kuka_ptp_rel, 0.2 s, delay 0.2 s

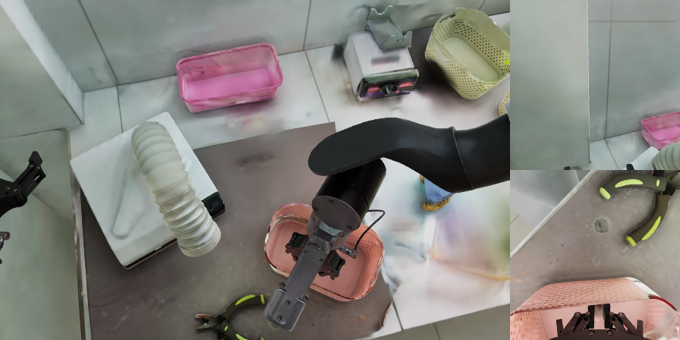R joints 106 28 -129 -114 32 22 46, 269 -61 44, -13 12 -98, 69 72 0, 10. L joints 5 13 -31 -125 -3 50 -45, 464 325 222, 92 -26 -28, -27 -96 2, 71. Camera 142 56 767, 40 -9 -91, -22 -98 0

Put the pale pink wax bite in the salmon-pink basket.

R: PTP_REL {A1 -2.09, A2 0.14, A3 0.67, A4 0.88, A5 -1.81, A6 0.34, A7 0.25}
R: GRIP(5.3)
